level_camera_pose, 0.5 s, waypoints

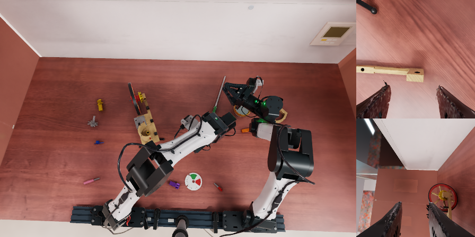R 186 737 434, -81 -8 58, -6 100 5, 29. L 60 854 250, -26 95 18, 74 7 67, 51. Camera 934, -1 93 38, 100 1 0
R547684359419492558494600505029 L515713312474595518574507567051

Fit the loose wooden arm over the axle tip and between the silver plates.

R547684359419492558494600505030 L509712318517594469577506563051
